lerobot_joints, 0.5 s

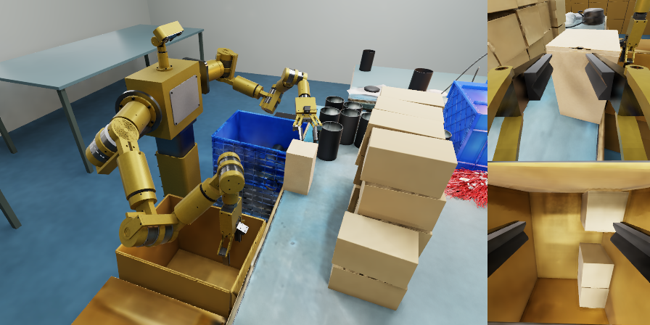R joints -48 41 86 -99 56 134 28, 433 -464 -91, 0 0 -100, -1 -100 0, 91. L joints 14 80 -44 -69 -75 52 19, 592 -63 170, 26 -91 -31, -96 -26 -5, 40. Camera 695 -1071 736, -28 78 -56, 94 34 0
{"right_j1.pos": -47.6, "right_j2.pos": 40.7, "right_j3.pos": 85.6, "right_j4.pos": -98.9, "right_j5.pos": 56.5, "right_j6.pos": 134.2, "right_j7.pos": 27.9, "right_grip.pos": 100, "left_j1.pos": 14.4, "left_j2.pos": 80.3, "left_j3.pos": -44.3, "left_j4.pos": -68.6, "left_j5.pos": -74.8, "left_j6.pos": 51.9, "left_j7.pos": 19.3, "left_grip.pos": 43}

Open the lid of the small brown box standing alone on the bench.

{"right_j1.pos": -48.1, "right_j2.pos": 40.4, "right_j3.pos": 85.9, "right_j4.pos": -99.3, "right_j5.pos": 56.8, "right_j6.pos": 134.2, "right_j7.pos": 28.0, "right_grip.pos": 100, "left_j1.pos": 11.3, "left_j2.pos": 82.8, "left_j3.pos": -43.7, "left_j4.pos": -65.3, "left_j5.pos": -75.5, "left_j6.pos": 52.3, "left_j7.pos": 19.1, "left_grip.pos": 44}
